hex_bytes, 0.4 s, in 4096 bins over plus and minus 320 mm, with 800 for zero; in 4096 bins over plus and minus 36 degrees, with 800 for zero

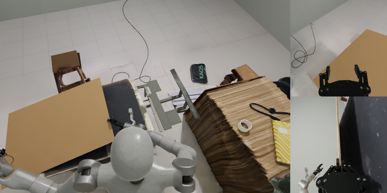R -247 1199 511, -92 14 37, 18 98 6, 5. L -882 1100 224, -71 61 34, 42 0 91, 70. Camera 1304, 2 86 52, 100 -2 0

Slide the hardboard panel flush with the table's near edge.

89D8896C385481A84EFFF80080080080080080001B
